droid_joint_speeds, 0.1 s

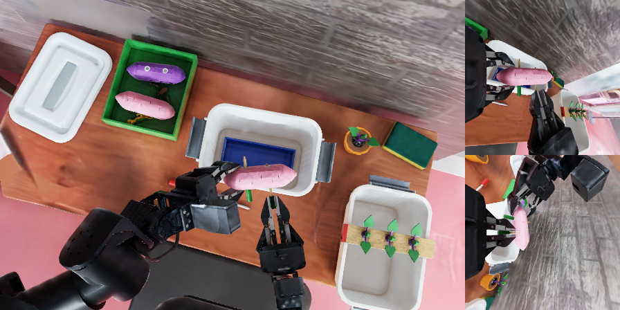R joints 35 -22 34 -110 7 -17 -19, 277 -31 187, 91 41 -6, 41 -91 6, 9. L joints 22 32 -35 -141 -36 46 -33, 304 55 179, 56 -51 -65, -83 -38 -42, 42. Camera 203 27 1049, 17 5 -99, 27 -96 0

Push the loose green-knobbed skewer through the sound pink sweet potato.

[-0.06, 0.05, 0.00, -0.02, -0.02, 0.10, 0.03, 1.00, 0.00, 0.00, 0.01, 0.00, 0.00, 0.00, 0.00, 1.00]
